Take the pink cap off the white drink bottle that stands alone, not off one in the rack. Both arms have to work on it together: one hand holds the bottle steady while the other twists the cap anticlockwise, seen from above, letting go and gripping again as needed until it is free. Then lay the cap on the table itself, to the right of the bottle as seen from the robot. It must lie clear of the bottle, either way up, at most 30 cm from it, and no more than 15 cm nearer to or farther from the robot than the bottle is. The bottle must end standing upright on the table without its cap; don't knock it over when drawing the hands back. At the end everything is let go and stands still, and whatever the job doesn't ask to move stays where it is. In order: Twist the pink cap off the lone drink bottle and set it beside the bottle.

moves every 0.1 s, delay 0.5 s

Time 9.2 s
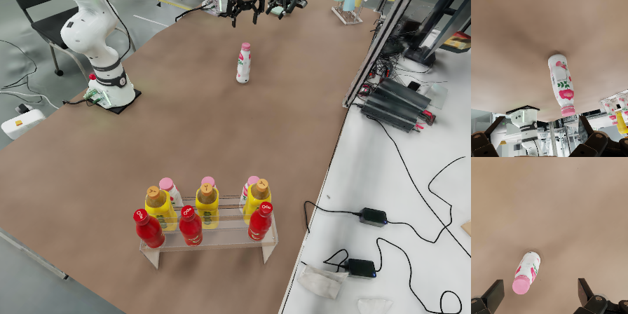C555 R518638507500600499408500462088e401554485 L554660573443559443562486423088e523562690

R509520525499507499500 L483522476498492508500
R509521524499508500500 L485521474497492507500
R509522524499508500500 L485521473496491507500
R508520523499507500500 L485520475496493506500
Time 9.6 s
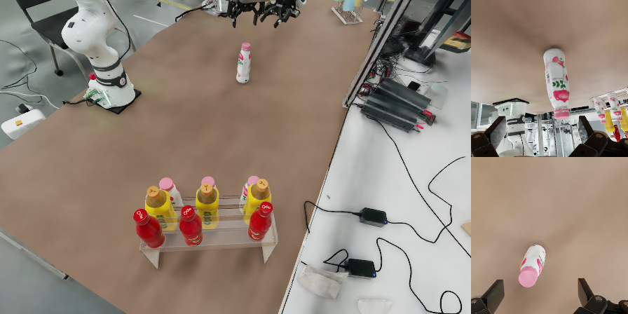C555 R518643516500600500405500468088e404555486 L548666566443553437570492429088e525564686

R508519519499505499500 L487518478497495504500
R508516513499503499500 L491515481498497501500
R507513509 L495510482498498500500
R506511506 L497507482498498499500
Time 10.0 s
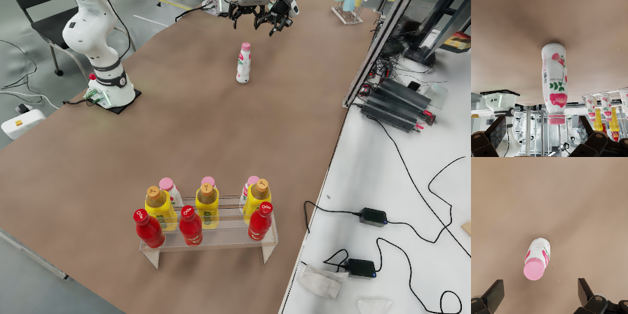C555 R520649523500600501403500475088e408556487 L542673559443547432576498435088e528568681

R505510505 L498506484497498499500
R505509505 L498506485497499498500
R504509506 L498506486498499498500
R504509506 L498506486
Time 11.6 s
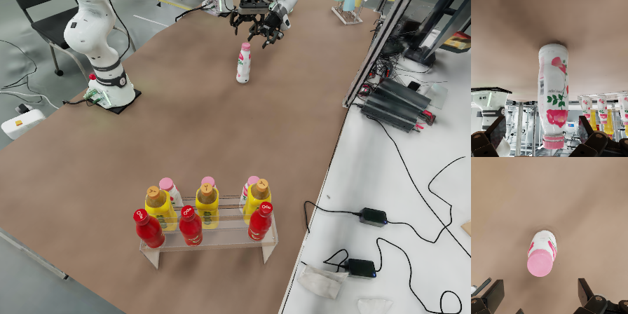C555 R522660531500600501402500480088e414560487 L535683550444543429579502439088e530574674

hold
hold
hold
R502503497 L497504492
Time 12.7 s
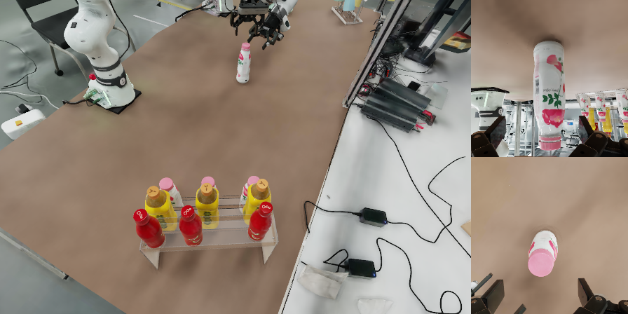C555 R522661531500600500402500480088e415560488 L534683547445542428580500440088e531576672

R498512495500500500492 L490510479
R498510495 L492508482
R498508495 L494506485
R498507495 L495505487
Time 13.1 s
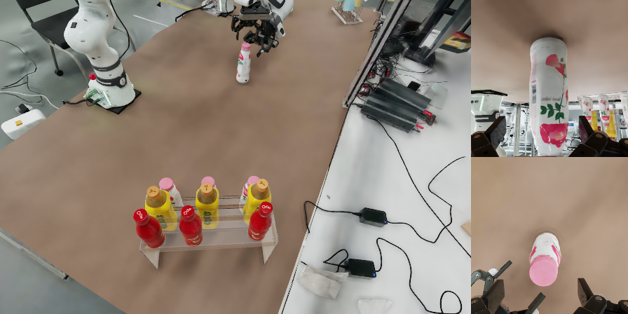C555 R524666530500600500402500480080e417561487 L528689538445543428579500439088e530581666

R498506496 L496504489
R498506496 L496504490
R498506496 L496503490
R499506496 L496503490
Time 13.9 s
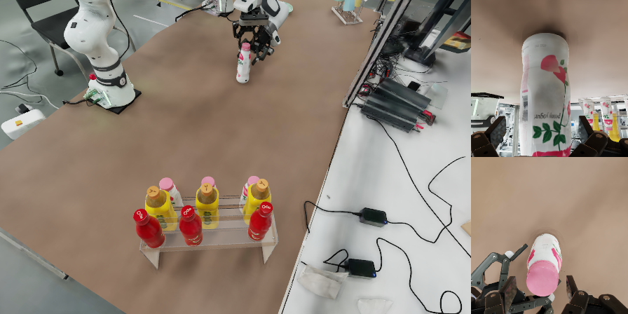C555 R524671530500600501402500480064e419562487 L522694529445542428579500439088e530588660

R498501496 L502499498
R498500497 L501499498
R498499498 L501499499
R498498499
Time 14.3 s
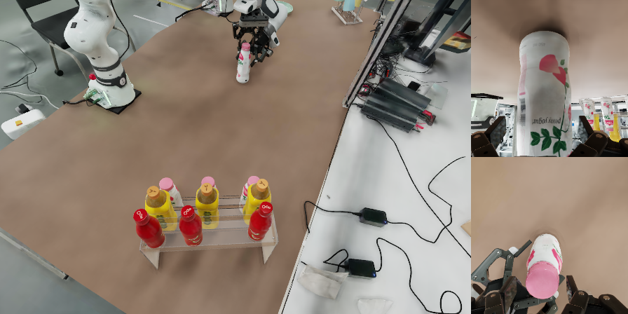C555 R524672530500600501402500480064e419562487 L521695527445542428579499439088e530589659

R499498499
R499498499
R499498499
R499498499
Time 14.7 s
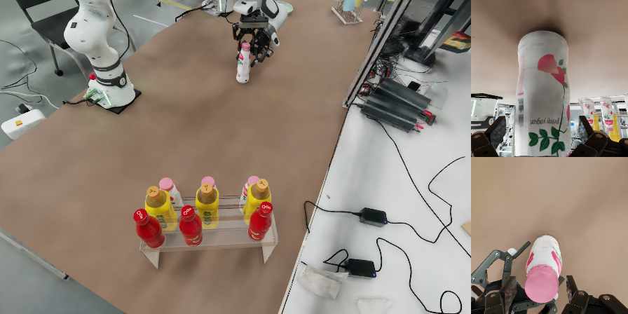C555 R524673529500600501402500480064e419562487 L521695527445542428579499439088e530590658

R499498499
R498498499
R498498499
R498499499
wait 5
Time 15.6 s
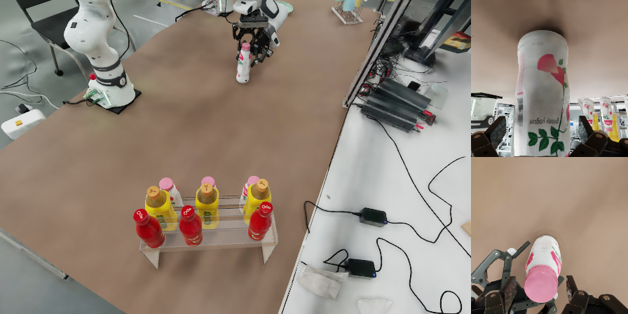C555 R523673529500600500402500480064e419562487 L521695527445542428580500439088e530590658

R501499500 L500500500500500500460
L500500500500500500460
R501498500500500500460 L500500500500500500460
R501498500500500500460 L500500500501500500460
R501498500500500500460 L500500500501500500460
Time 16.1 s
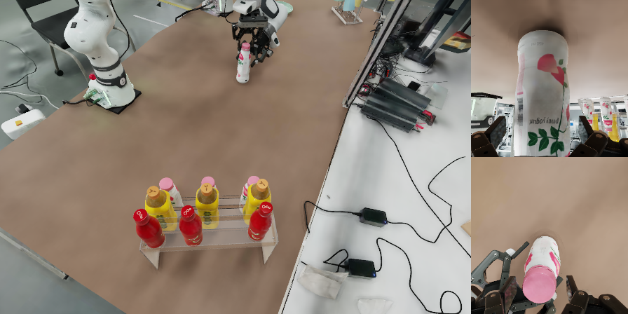C555 R523673529500600500402500480064e418562487 L521695527445542428580500440088e530590658

R501499500500500500460 L499501501500500500460
R500499501500500500461 L499501501500500500460
R500499501500500500461 L499501501500500500460
R500499501500500500461
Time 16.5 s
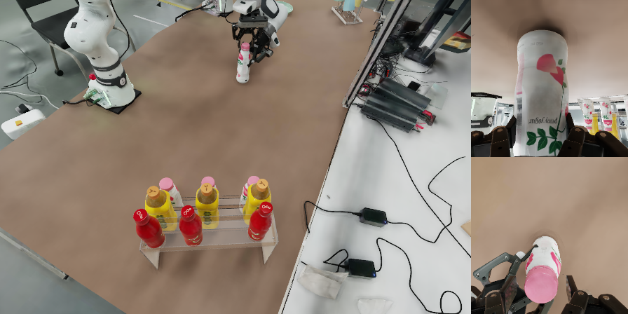C555 R523672529500600500402500480055e418562487 L521695527445542428580500440056e530590658

hold
hold
hold
hold
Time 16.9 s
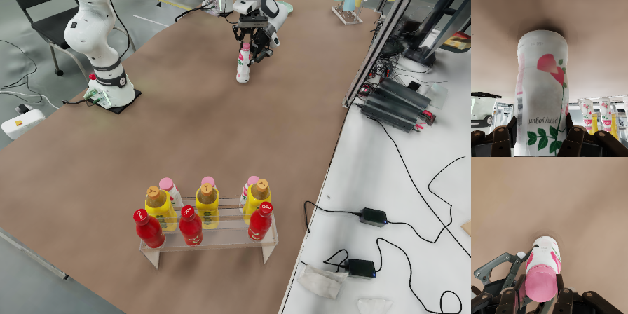C555 R523672529501600500402501480039e418562487 L521694527445542428580500440055e530590658

R500499500500488500490
R500499500500476500490
R500499500500456500490
R501499500500441501490
R501499501500432501490
R502499501500428501490
R503500501500427501490 L503502502
R504501502500426501490 L503502502
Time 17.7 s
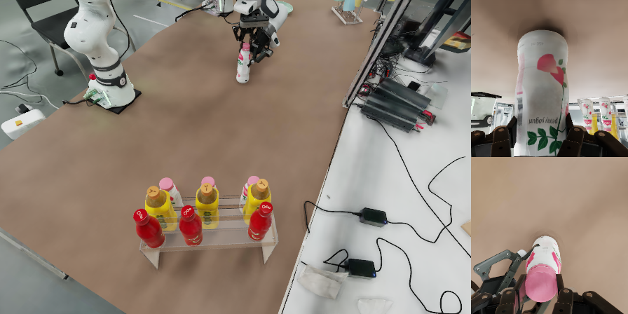C555 R523672529501600500405501468039e418562487 L521694527445542428580501440055e530590658

R504501502500426501490 L503502502
R504501502500426502490 L503502502
R504502501500426502490 L503500501
R503504501500427503490 L503500501
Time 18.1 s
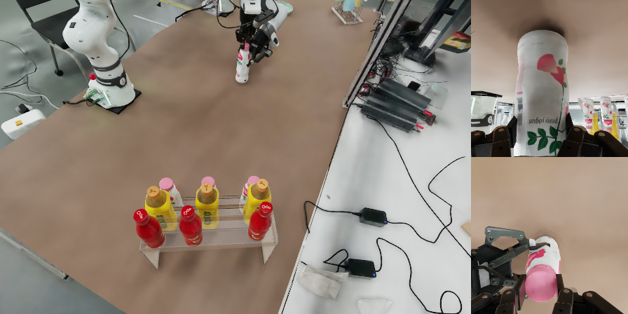C555 R522672528501600499446500416039e418562486 L520694526445542428580501440055e530590658

R503506501501427503490 L503500501
R504507501501426503490 L503500501
R504508501501426503490 L503500501
R504508501501426503490 L503500501
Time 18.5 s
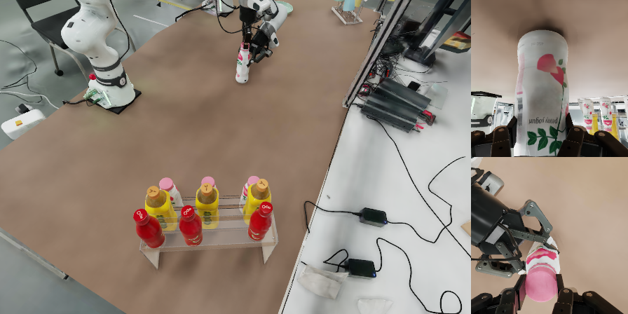C555 R522671528502600499519499402039e418562484 L520695527445542428580501440055e530590658

R504508501501426503490 L502500501
R503508501501426503490 L502500501
R503508500501427503490
R503508500501427503490
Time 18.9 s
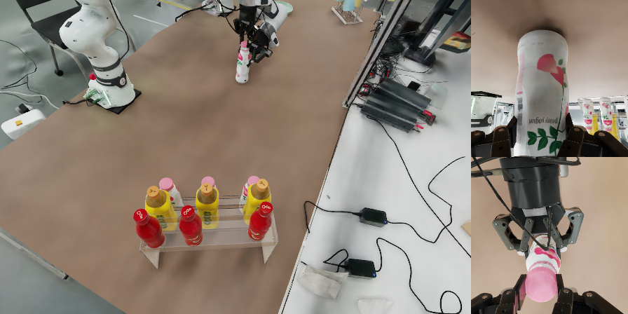C555 R522670528502600499581498442039e419562483 L520695527445542428580501440055e530590658

R502508500501426503490
R502508501501426502490
R502504501502448502490
R502501501502470502490
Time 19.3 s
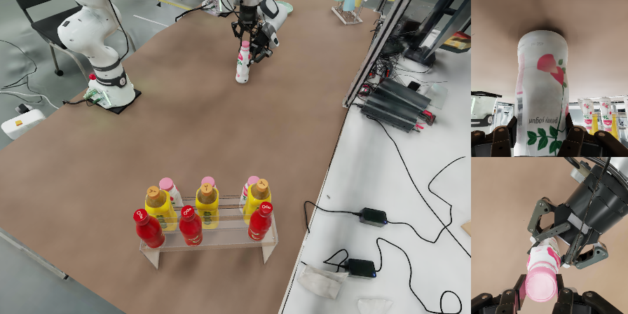C555 R523670528502600499599499514039e420562480 L521695527445542428580501440055e530590658

R502500501502486502490
R501498502502493502490
R501495503502496502490
R502493502502497502490
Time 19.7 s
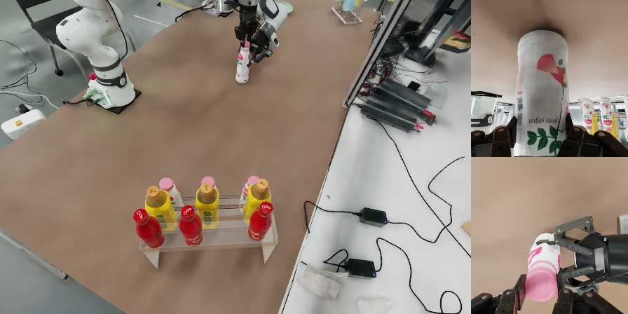C555 R523670529501600498564501577039e420563477 L521695527445542428580501440055e530590658

R503490502502497502490
R503490501502498501490
R503492501502498501490
R502494501502498501490
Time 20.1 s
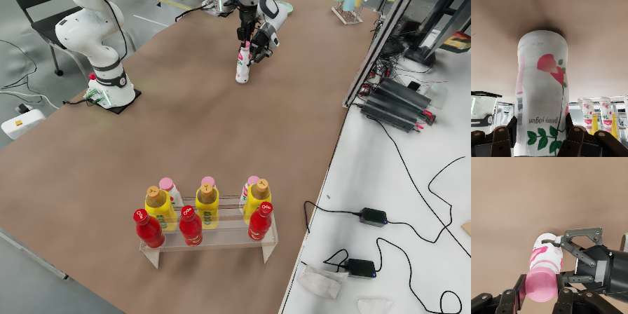C555 R523669528501600498550501587039e421563475 L521695527445542428580501440055e530590658

R501496501502498502490
R501496500502498502490
R502496500502498502490
R502497501502499501490
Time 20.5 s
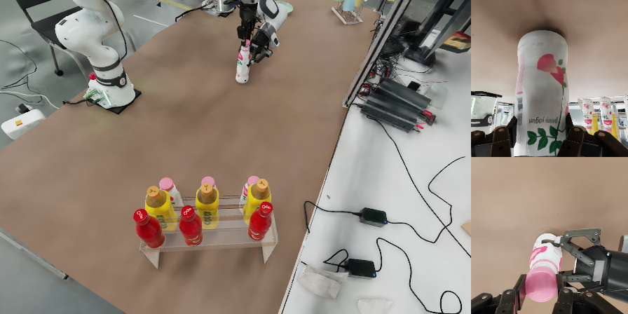C555 R523668529501600498550501587039e420563475 L521695527445542428580501440055e530590658

R502499503
R500501504
R499502504
R499503504
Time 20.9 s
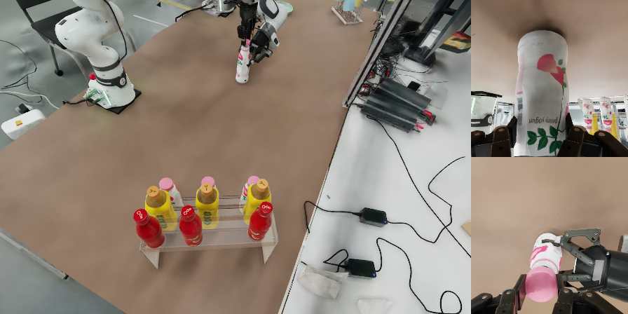C555 R523667528501600498549502587039e420563475 L521695527445542428580501440055e530590658

R500503504
R500502503
R501501502
hold
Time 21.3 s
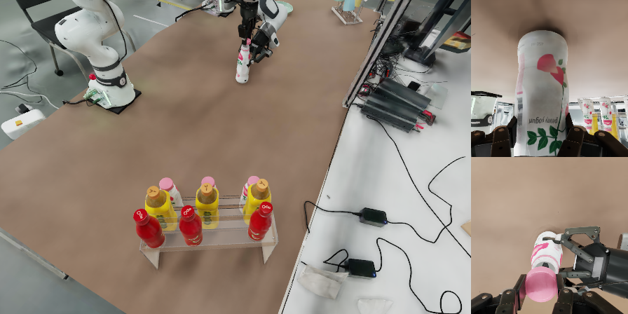C555 R524666528501600498548501588039e420563475 L521695527445542428580501440055e530590658

hold
hold
hold
R495497490 L501500500500500499533
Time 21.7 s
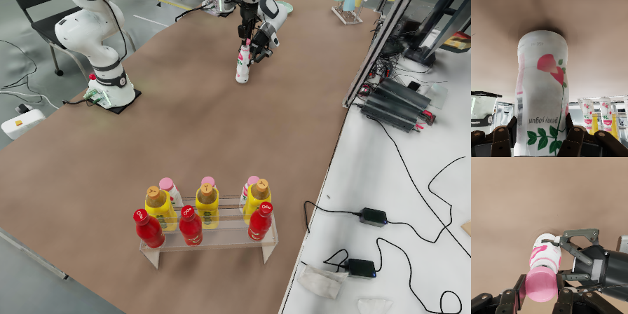C555 R523667529500600499548501588039e421564474 L521695527445542428580501440055e530590658

R490495480 L501500500500500499533
R484495466 L501500500500500499533
R477496454 L500499500500500499527
R473497447496500498490 L495496498499501499514
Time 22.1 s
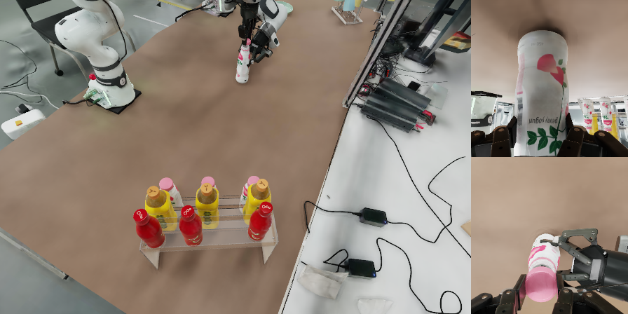C555 R524667529500600500548500588039e421564474 L521695527445542428580501440055e530590658

R471503445495500497490 L494494499
R469509445494501497490 L495492501
R469514446493501497490 L498492504
R471523450493501497490 L503489509
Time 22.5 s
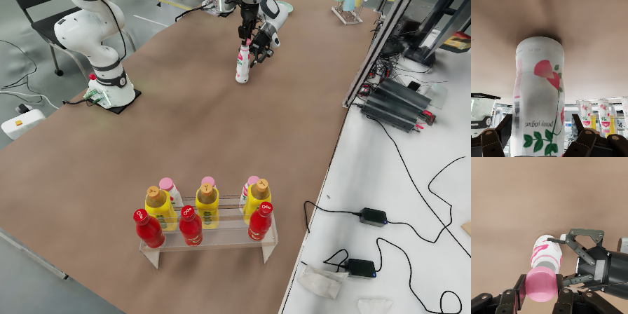C555 R523666526498600504548498588039e419563473 L523696527446543427580501441079e530590659

R474531453493502497490 L507485515
R477535457494502497490 L510483520
R480541463495502497490 L511480523
R484544467495501497490 L510479525
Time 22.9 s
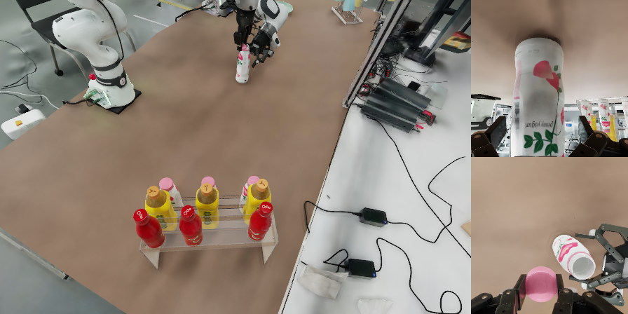C555 R517666513497600506547496588039e411558473 L523696527446543427580500440087e530590659

R487546471495501497490 L509479526
R490550477495500498490 L508480526
R493554485497501498490 L507481526500503501500
R496556492 L507482526501503501500
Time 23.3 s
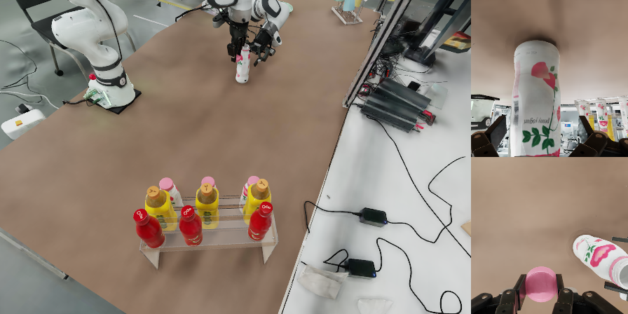C555 R511674503497600504547498588039e406556475 L526695529447543427581500441087e531588660

R498558497 L507482526501503501500
R498557499 L507482526501503500500
R499553500 L506482525501503501500
R499541500 L503484521501503501500
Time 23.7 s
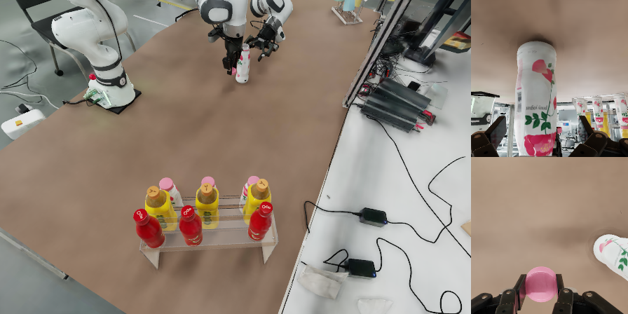C555 R508686495499600501547500588039e408557472 L530691535448542426581500442087e532584664

R500534500 L501485519501503501500
R502527499497501498490 L500487517501503501500
R504523499497501498490 L499488515501503501500
R504520499497501498490 L499489514501503501500
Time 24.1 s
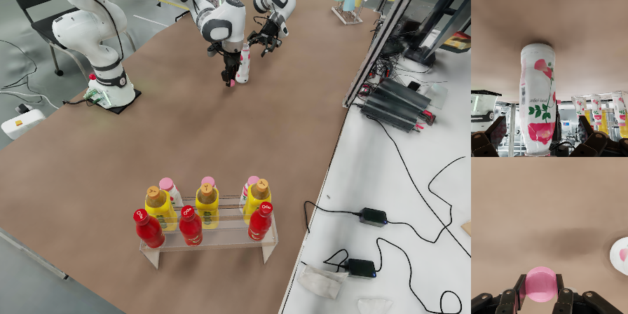C555 R507701494499600501547499588039e416562465 L534688540448542426581499442087e532581668

R504518499498501497490 L499489513
R504516499498501497490 L499489512
R504514499498501497490 L498490511
R503513499498501498490 L497491510
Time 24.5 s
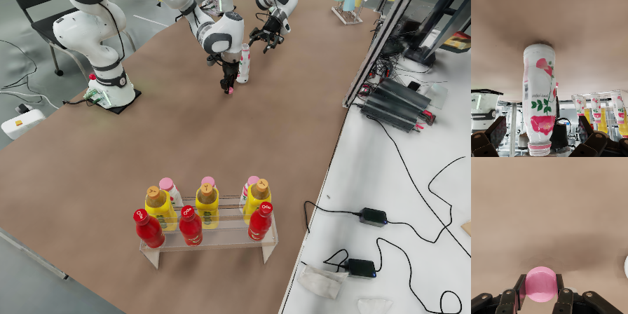C555 R506711494498600502547499588039e422567461 L536686543447542426581499441087e532578670

R503512499497501498490 L496491509
R503512499497501497490 L495492508
R503510499498501497490 L495492508
R503507499498501497490 L496493507
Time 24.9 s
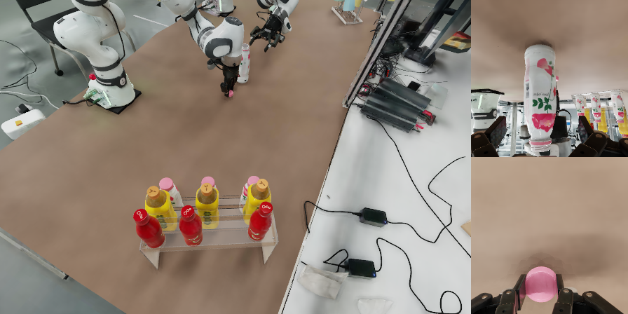C555 R506715494498600502547499588039e425570461 L538685545447542426581499441087e532577671

R503505499498501498490 L498494505
R503503498498501497490 L499497502
R502503498498501497490
R502503498497501498490
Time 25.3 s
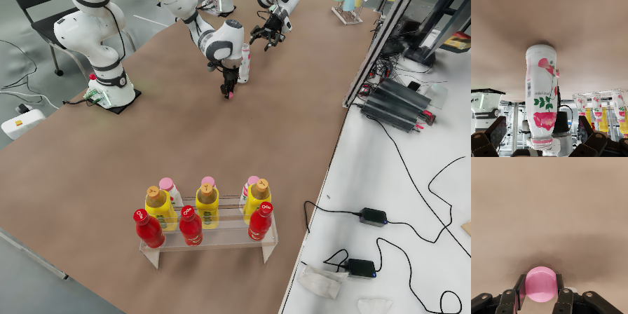C555 R506718494498600502547500588039e427571460 L537684546446542427580499440087e532577672

R500503499 L500502499
R499502501 L500502498
L500501498
L500501498
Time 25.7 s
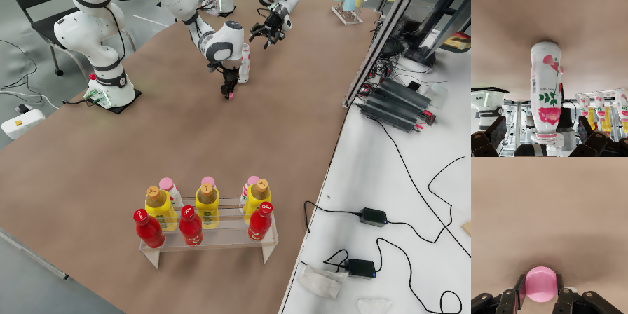C555 R507719494498600502548499588039e428572460 L537682548445542428579500439087e531575673

L500501498
R500499498 L500501498
L500501498
L500501498
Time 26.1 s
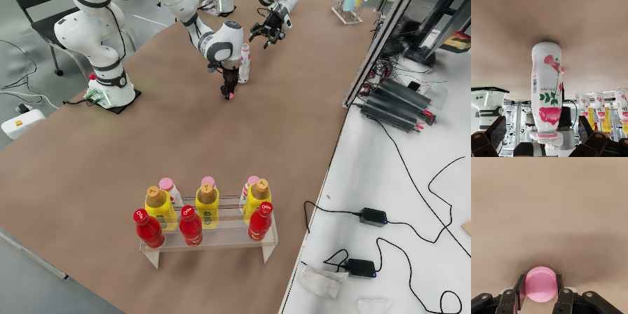C555 R507720494499600500548501588039e428572461 L537682548445543428580500439087e531575673

R500499499500499500529 L500501498
R500498499500499500529 L500501498
R500497499500499500529 L500501498
R500497499500499500523 L500501498
R500493499500499500510 L500501498
R500490499 L500501498
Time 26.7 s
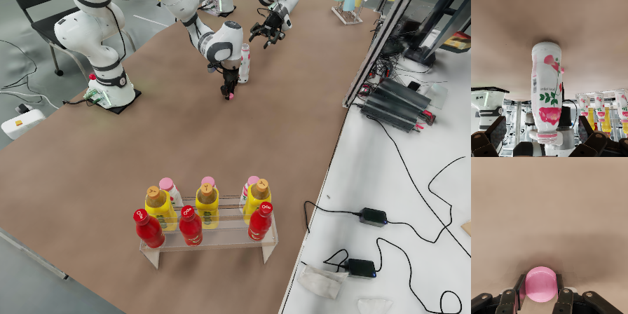C555 R507720494499600500548501587039e428572461 L537682548445543428580500439087e531575673

R499477499 L500501498
R499464499 L501501498
R497446497 L501501498
R494434495 L501501498
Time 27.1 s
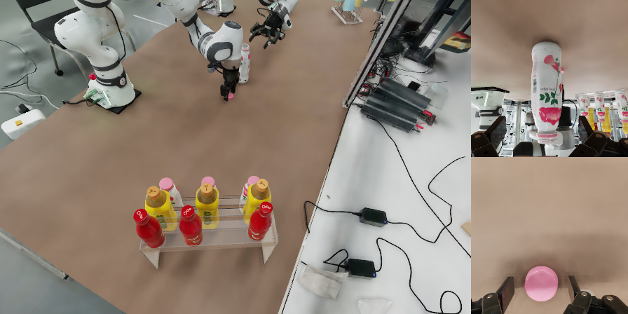C555 R507720494499600500548501587068e428572461 L537682548445543428580500439087e531575673

R491447494
R488465494
R485485495
R484496498
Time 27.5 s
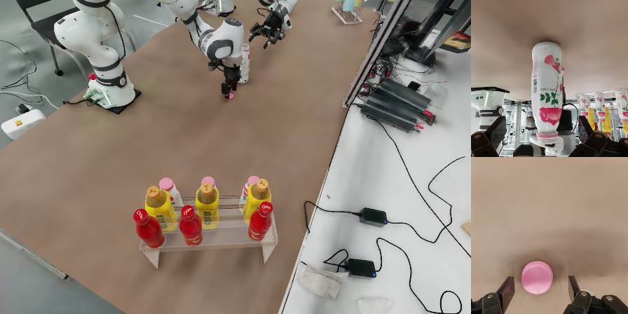C555 R509716495501600501549499587068e426570461 L536682548445543428579500439087e531575673

R485500499501499503500
R487499499502499502500
R490497498
R494495498
